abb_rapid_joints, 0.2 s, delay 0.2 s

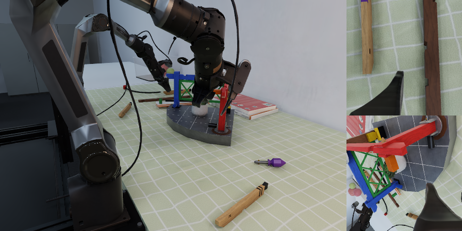R joints -8 74 -47 57 54 14, 302 -188 182, 43 59 -69, -64 -34 -69, 29. L joints 15 109 -72 -22 31 42, 449 382 67, 51 -5 -86, -18 -98 -5, 77. Camera -46 -676 337, 42 84 -34, 89 -45 0
T_ROB_R: MoveAbsJ [-8.4,74.0,-46.5,56.8,54.1,13.5], vmax, fine, tool0;
T_ROB_R: g_MoveTo 29.4;
T_ROB_L: MoveAbsJ [15.3,109.3,-71.8,-22.3,30.8,41.8], vmax, fine, tool0;
T_ROB_L: g_MoveTo 77.4;

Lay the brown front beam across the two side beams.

T_ROB_R: g_MoveTo 30.1;
T_ROB_L: MoveAbsJ [15.8,109.9,-71.5,-23.9,31.6,40.6], vmax, fine, tool0;
T_ROB_L: g_MoveTo 78.4;
